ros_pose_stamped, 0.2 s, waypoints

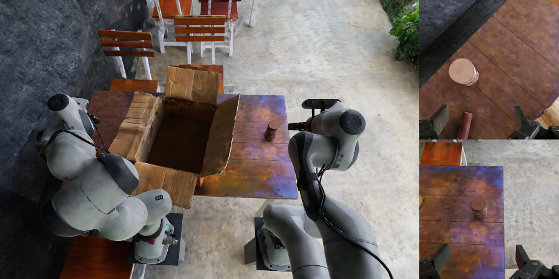R 356 -338 399, 50 -1 -87, 3 -100 3, 87. L 376 618 257, 24 19 -95, 67 -74 2, 87. Camera -188 20 1242, 49 2 -87, 5 -100 0
right_pose: {position: {x: 0.3558, y: -0.3382, z: 0.3989}, orientation: {x: 0.966, y: 0.017, z: 0.257, w: 0.009}}
right_gripper: {position: 0.0873}
left_pose: {position: {x: 0.3758, y: 0.6180, z: 0.2567}, orientation: {x: -0.920, y: -0.359, z: -0.149, w: 0.047}}
left_gripper: {position: 0.0872}

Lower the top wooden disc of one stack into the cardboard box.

left_pose: {position: {x: 0.3800, y: 0.6409, z: 0.2528}, orientation: {x: -0.911, y: -0.383, z: -0.140, w: 0.057}}
